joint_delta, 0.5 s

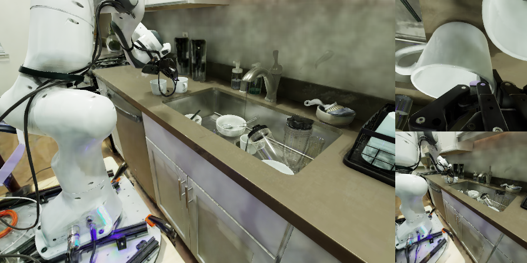R joints 36 26 6 -101 -51 142 74, 597 452 59, 58 -4 -81, -8 99 -11, 11. Camera -5 -492 368, 54 67 -51, 78 -63 -1

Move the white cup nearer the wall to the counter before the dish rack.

R490476508509533476456489
